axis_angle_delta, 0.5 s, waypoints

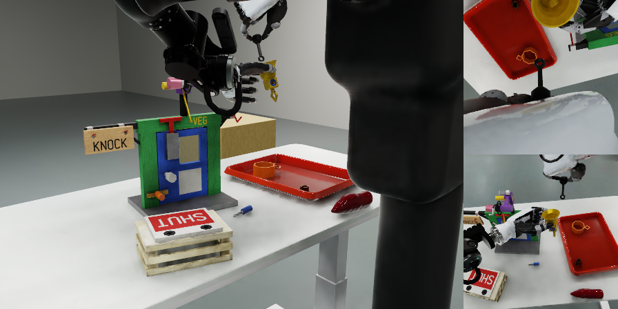R 457 -81 401, 27 -20 -94, 39 92 -8, 21, tips -29 106 192, -37 159 215, -42 112 160, -63 117 152, -84 123 145. L 372 -38 330, -20 -95 22, 94 -25 -22, 37, tips 22 115 189, 23 188 198, 32 129 148, 54 134 141, 75 138 136. Camera -334 658 391, 74 -62 -25, -64 -77 0

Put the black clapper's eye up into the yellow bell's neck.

right position: -5.9 5.6 1.3; rotation: -0.55 -0.31 0.78 14.8; gripper: 0.0; index: 0.0 0.0 0.0
left position: 0.0 0.0 0.0; gripper: 0.0; thumb: 0.0 0.0 0.0
